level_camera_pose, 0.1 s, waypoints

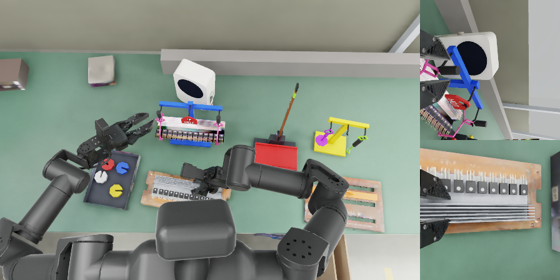R -41 1229 318, -41 91 7, 18 0 98, 29. L -208 1055 516, 75 20 63, 65 -2 -76, 31. Camera 1278, 1 92 38, 100 -1 0
R490807329459591507518500598029 L448764379575520563565498424031

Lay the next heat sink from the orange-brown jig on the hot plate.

R490803329459591508518500598000 L448764379575520563565497424032
